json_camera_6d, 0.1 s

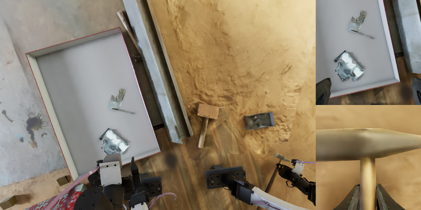R 756 379 930, 3 -24 97, 90 43 8, 17. L -129 190 493, -9 -49 87, 99 -11 4, 90. Camera 904, 8 5 -100
{"right": {"position": [0.756, 0.379, 0.930], "rotation": [0.439, -0.868, -0.234, 0.898, 0.433, 0.079], "gripper": 0.017}, "left": {"position": [-0.129, 0.190, 0.493], "rotation": [-0.079, -0.866, -0.494, 0.993, -0.113, 0.039], "gripper": 0.090}}

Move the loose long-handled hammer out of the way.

{"right": {"position": [0.760, 0.388, 0.942], "rotation": [0.494, -0.838, -0.233, 0.869, 0.483, 0.104], "gripper": 0.000}, "left": {"position": [-0.129, 0.190, 0.493], "rotation": [-0.079, -0.866, -0.494, 0.993, -0.113, 0.039], "gripper": 0.090}}
